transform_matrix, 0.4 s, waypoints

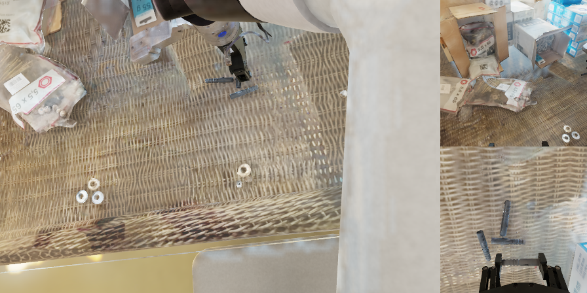R 476 -86 41, 13 -2 -99, 99 2 13, 53. L 261 436 222, 75 -32 -58, -40 -92 0, 69. Camera 113 -215 711, 29 25 -92, -7 -96 -28
right matrix: -0.017 0.991 0.132 0.476 1.000 0.019 -0.017 -0.086 -0.019 0.132 -0.991 0.041; gripper: 0.053
left matrix: 0.536 -0.396 0.745 0.261 -0.231 -0.918 -0.322 0.436 0.812 0.000 -0.584 0.222; gripper: 0.069

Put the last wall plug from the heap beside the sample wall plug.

right matrix: -0.016 0.991 0.135 0.478 1.000 0.019 -0.018 -0.087 -0.021 0.134 -0.991 0.036; gripper: 0.042
